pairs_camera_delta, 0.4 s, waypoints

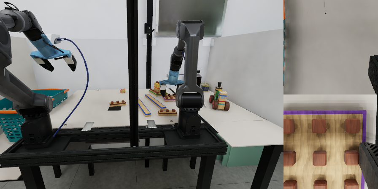R 193 1 934, -3 81 58, 100 -1 6, 77. L -389 -127 678, 3 50 87, 100 -2 -2, 95. Camera 318, 0 -95 -31

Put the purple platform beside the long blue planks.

R: position x=-4 y=+1 z=+1 rotation rx=+0.1 ry=-0.4 rz=-0.1 grip=-40 | L: rotation rx=+0.0 ry=+0.1 rz=-0.1 grip=+1
